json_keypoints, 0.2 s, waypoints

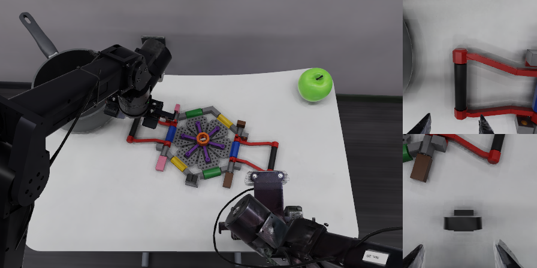R 199 -143 77, 49 0 -87, 2 -100 1, 57. L 418 124 65, 14 14 -98, -24 -96 -17, 36. Camera 19 -13 841, 42 -2 -91, 0 -100 2
{"right": {"points": [140.5, -143.2, 182.2, 198.4, -104.3, 77.2, 199.9, -181.4, 77.8]}, "left": {"points": [400.7, 107.4, 183.0, 411.0, 96.7, 60.6, 424.3, 150.8, 70.0]}}

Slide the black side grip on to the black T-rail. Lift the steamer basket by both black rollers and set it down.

{"right": {"points": [148.9, -144.1, 166.3, 207.6, -105.0, 61.7, 209.0, -182.7, 62.4]}, "left": {"points": [403.5, 108.7, 166.4, 414.0, 97.9, 43.9, 427.5, 152.5, 53.5]}}
